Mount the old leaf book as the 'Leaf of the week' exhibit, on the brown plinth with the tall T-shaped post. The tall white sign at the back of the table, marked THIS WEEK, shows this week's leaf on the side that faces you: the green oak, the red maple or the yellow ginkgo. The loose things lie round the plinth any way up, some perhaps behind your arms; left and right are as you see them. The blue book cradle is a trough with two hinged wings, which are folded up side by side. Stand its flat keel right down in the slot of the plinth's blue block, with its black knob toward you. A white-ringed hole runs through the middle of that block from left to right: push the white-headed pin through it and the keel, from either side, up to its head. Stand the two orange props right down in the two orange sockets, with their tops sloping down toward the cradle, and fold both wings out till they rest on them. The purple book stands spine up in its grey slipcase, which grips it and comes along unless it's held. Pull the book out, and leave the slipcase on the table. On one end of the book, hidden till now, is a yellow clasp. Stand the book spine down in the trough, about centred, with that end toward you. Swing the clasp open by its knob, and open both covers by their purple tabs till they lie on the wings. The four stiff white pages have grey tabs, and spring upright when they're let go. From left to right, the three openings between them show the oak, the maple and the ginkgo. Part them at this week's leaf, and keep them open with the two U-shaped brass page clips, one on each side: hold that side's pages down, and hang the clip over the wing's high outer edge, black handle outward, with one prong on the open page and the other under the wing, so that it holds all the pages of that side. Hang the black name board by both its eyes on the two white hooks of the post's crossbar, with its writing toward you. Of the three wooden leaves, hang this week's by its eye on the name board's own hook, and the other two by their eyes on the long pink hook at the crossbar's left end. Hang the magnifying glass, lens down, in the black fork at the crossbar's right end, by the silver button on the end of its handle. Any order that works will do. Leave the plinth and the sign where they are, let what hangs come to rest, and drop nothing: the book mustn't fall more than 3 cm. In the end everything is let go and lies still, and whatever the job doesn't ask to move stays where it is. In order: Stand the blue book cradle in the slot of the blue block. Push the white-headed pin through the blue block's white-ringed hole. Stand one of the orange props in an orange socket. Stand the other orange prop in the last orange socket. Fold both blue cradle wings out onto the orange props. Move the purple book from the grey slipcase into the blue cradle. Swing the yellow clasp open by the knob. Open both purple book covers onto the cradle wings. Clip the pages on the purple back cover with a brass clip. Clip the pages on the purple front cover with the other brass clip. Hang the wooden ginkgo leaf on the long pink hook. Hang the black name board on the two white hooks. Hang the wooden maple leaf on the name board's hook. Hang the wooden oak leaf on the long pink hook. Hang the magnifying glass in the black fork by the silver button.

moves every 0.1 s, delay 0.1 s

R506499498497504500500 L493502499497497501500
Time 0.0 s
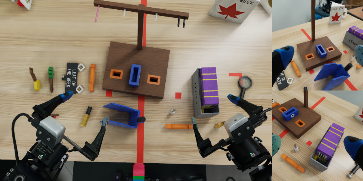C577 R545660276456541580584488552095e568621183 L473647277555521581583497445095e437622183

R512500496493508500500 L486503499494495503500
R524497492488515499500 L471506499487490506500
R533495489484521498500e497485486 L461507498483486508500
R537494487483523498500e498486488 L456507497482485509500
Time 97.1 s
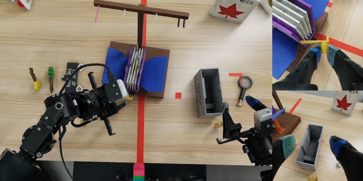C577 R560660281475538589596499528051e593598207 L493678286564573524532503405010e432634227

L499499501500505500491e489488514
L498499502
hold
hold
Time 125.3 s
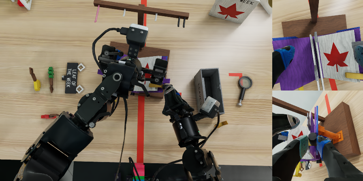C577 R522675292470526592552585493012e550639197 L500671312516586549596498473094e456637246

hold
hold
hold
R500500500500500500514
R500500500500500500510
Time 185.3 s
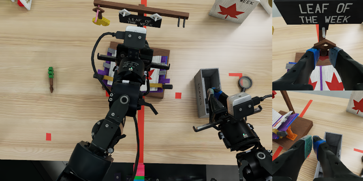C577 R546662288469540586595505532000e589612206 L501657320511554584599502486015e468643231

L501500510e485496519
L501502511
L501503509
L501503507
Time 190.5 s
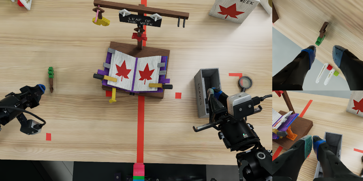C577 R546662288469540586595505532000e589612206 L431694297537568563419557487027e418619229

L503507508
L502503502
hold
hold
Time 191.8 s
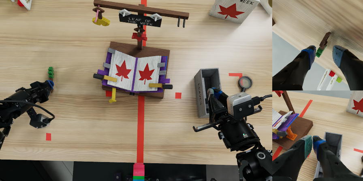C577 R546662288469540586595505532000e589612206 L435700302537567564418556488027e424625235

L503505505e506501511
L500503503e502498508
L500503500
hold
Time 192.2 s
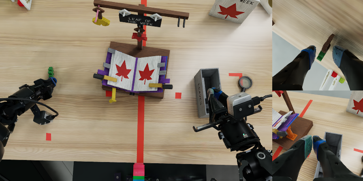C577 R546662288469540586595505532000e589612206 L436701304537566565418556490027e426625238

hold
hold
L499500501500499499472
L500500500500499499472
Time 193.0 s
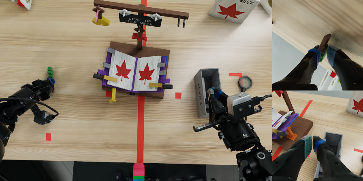C577 R546662288469540586595505532000e589612206 L436701303537566565418556489010e426625237

L499493500
L500488500
L500476500
L501468500
L505465502499498496491
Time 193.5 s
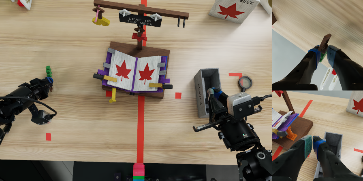C577 R546662288469540586595505532000e589612206 L435693303536567565418556488010e421620235

L510468502496495492491
L517472503491491487491
L520474505488488483491
L523475507488487481491
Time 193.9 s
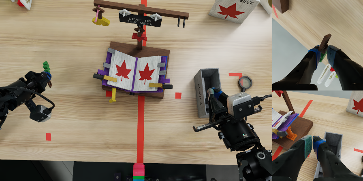C577 R546662288469540586595505532000e589612206 L441683303540569560431566469010e416614232

L521474509488486481491
L521475508487485481491
L521475508488485481491
L521475508488486481491
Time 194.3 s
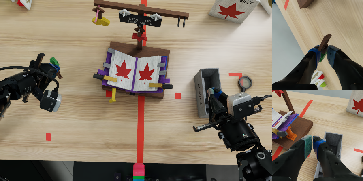C577 R546662288469540586595505532000e589612206 L449674306546569556462572443010e415613232

L520475508487486482491
L521474509488485481491
L523474509488485481491
L523476508487486481491
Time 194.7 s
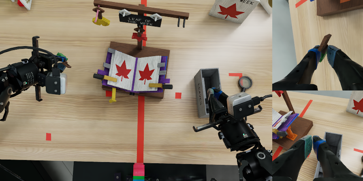C577 R546662288469540586595505532000e589612206 L456664310551567554496564424010e416614233

L523477507487486481491
L522477507487485481491
L522476507487486481491e501497507
L522478505487486481491e499494508
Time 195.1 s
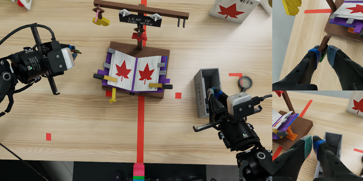C577 R546662288469540586595505532000e589612206 L465655313559561553531543415010e418616235

L520477506488486482491
L519476507488485482491
L520475509488485482491
L520479510490489484491
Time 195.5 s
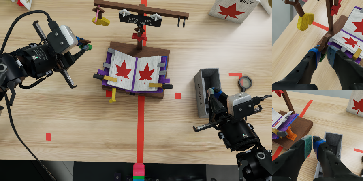C577 R546662288469540586595505532000e589612206 L472648315562557554558514420010e419616237

L516483511492491487491
L509490511496495493491
L504495511
L500498507
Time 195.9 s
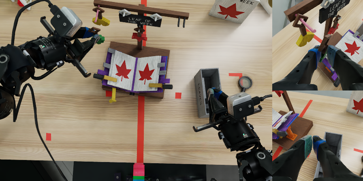C577 R546662288469540586595505532000e589612206 L477644319564553555565501424010e421617240

L499499503e499496503
hold
hold
L498499501
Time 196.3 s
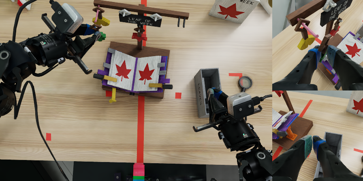C577 R546662288469540586595505532000e589612206 L477643319565553555564501423010e421617241

L498499501
hold
hold
hold
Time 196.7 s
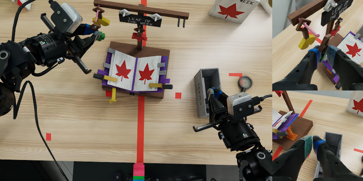C577 R546662288469540586595505532000e589612206 L477643319565553555564502423010e421616241

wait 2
L500499502500500501491
L500499503
L501499505499500502491
L501500506499500503491
L504500508
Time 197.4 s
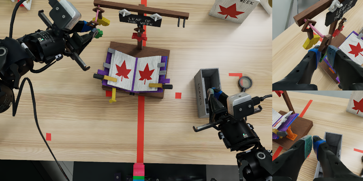C577 R546662288469540586595505532000e589612206 L476642321563554556565503424010e422616243

L503503510
L501504510
L501505508
L501506504
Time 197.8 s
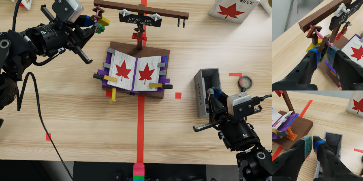C577 R546662288469540586595505532000e589612206 L477643325563554556566502425010e424617245

L501505501
L501504499
L501503499e499497501
L501503499e499496502
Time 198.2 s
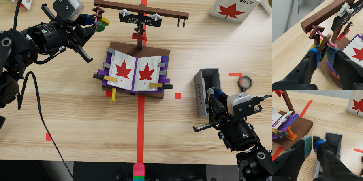C577 R546662288469540586595505532000e589612206 L477644325563554555565502424010e424617246

hold
hold
hold
R502501500499497496535 L501501500500501500514
R504503500499494493535 L500500500500500500511
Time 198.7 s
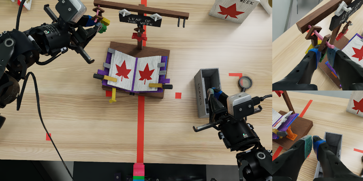C577 R547662288469541586594504533010e589611207 L477645325563555555565502424012e424616246

R508507500499487488524 L500500500500500500507
R512510501499482484506
R516511502499481481500 L496500498
R515511502499480481500 L491499496
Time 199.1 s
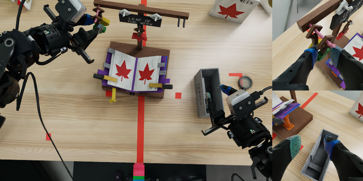C577 R550665288458548577583485554034e591607210 L477645325563554555565503424020e423616245

R515512502498480481500 L481500491
R516512503498481481500 L476499487
R516510503499481481500 L471506475501493498500
R516510503499482482500 L470512465503487497500
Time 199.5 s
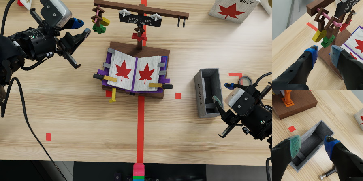C577 R555669288452562562556467576034e593605214 L467644321561553560568505427020e418612238

R516510503499481482500 L471520456502485497500
R515510503499481482500 L473522454502484496500
R514510503499481482500 L481517465501488497500
R513510503499481483500 L490513476499493498500
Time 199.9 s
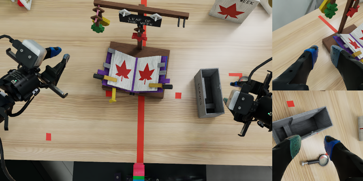C577 R562673289456577547520457588034e592607218 L454652305548548573582505443020e411605224

R513510503499481483500 L497505489499497498500
R513510503499481483500 L499503495
R513509503499481483500
R513509503499481482500
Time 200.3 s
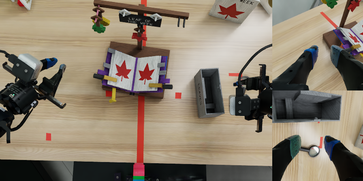C577 R568677290466588535483458589034e591608224 L454652303547547575583505445020e410602222

R512510503499481482500
R511510502498481483500e498496518
R512510502498481483500e498495518
R514510503499480482500
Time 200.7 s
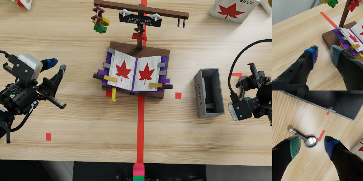C577 R574681290483595525449470580034e590608229 L454652303547547575584504445020e410602222

R512510503499480482500
R511510503499480483500
R511511503499480484500
R512513503498481484500
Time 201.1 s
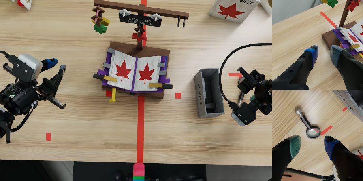C577 R579685292502598521422488561034e588609235 L454652303547547575584504445020e410602222

R509521504498486487500
R507527506499490491500
R505526504500495496500
R504521503
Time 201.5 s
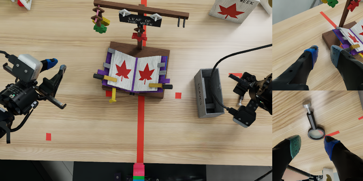C577 R582694294511597522413499549034e585612239 L454652303547547575584504445020e410602222

R503512500
R500505499
hold
hold
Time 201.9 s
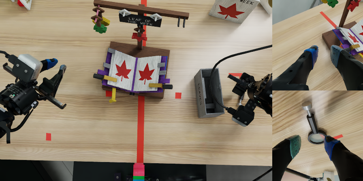C577 R583697294512597521413499549034e583615241 L454652303547547575584504445020e410602222

hold
R500507501499499500500
R500513502500498499500
R500515502
R501516500
R502512500499499499500
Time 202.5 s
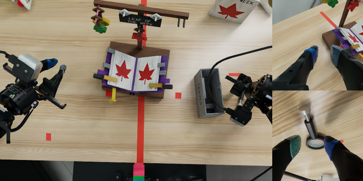C577 R583702295512597522412500548034e581617242 L454652303547547575584504445020e410602222

R501509500
R500505500
R497503500
R496502500
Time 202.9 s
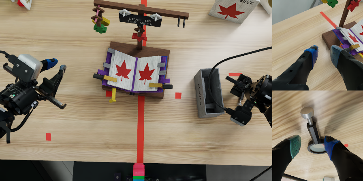C577 R584704296513597521412501548034e579618243 L454652303547547575584504445020e410602222

R496502500
R497502499
R498502499
R498501499
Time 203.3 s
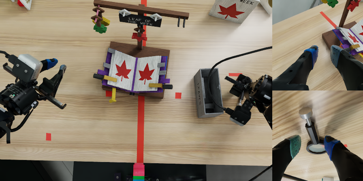C577 R583704296513597521412501547034e579618244 L454652303547547575584504445020e410602222

hold
hold
R500500500500500500465
R501500500500500500465
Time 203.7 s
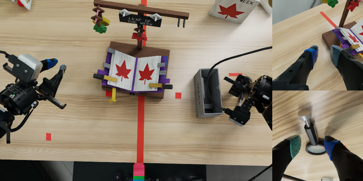C577 R583704296513597522411501546020e578619244 L454652303547547575584504445020e410602222

R500500500500500501480
R500500500501500501489
R500500500501500501489
R500500499500500500489
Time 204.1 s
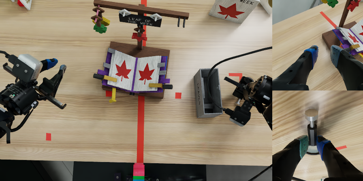C577 R584704296512597522411501546012e579618243 L454652303547547575584504445020e410602222

R501494499
R501488499
R501475502
R501465503
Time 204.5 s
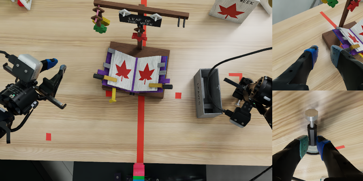C577 R583701294512597520411502546012e581616242 L454652303547547575584504445020e410602222

R496463507503504504490
R491466507503507508490
R485472509504513513490
R481476511505517517490
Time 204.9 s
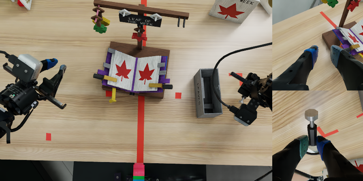C577 R580689295504598521417491556012e586611238 L454652303547547575584504445020e410602222

R478478510506519518490
R480480508505520518490
R479481508505520519490
R480481509505520519490
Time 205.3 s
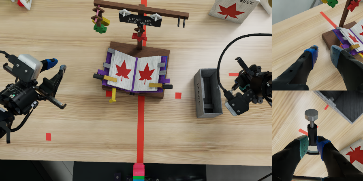C577 R570681298483594530443466575012e588610234 L454652303547547575584504445020e410602222

R480481508504520519490
R480480508505520519490
R479480507505519519490
R479481507504519519490
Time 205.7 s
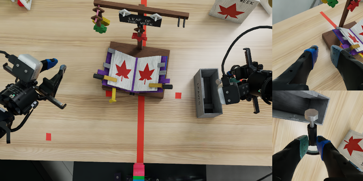C577 R561675301467585542479451584012e589612230 L454652303547547575584504445020e410602222

R479481508505519519490e503497491
R479480508505519519490e504496492
R479482506504519518490
R477482506505519519490
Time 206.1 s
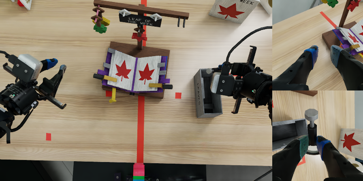C577 R553668303460572557519446582012e589613225 L454652303547547575584504445020e410602222

R477480507505519519490
R476481507505519519490
R476480507505519520490
R476480506505519520490
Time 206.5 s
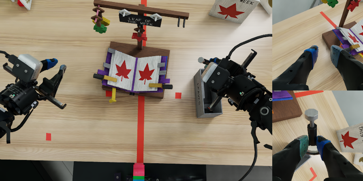C577 R544661306461556573557452567012e587617222 L454652303547547575584504445020e410602222

R477479507505519520490
R476479507505519521490
R476479507505519520490
R476479507505519520490
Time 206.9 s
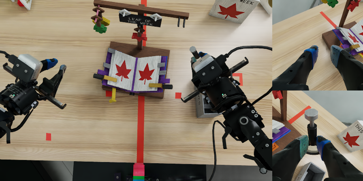C577 R535655308471541586584469543011e580626220 L454652303547547575584504445020e410602222

R477478507505519521490
R477479507505519521490
R481483509504516517490
R485487511503512513490
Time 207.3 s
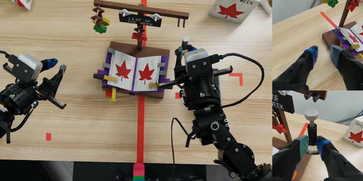C577 R526648311486530594598494517011e568636220 L454652303547547575584504445020e410602222

R494491512503506506490e475512502
R499496511e483507501
R504498507
R502499503
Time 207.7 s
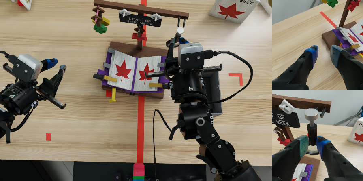C577 R524646314489527596599499511011e561640221 L454652303547547575584504445020e410602222

R501497502
R501497502
R501497502
R501497501
hold
R501499502499499499490
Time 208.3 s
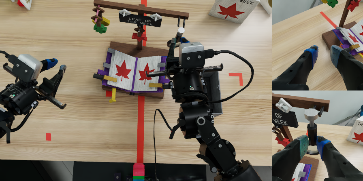C577 R525646314490527596599498511011e561640221 L454652303547547575584504445020e410602222

R501500503
R501499505499499499490
R501501507497498498490
R502500509498498499490
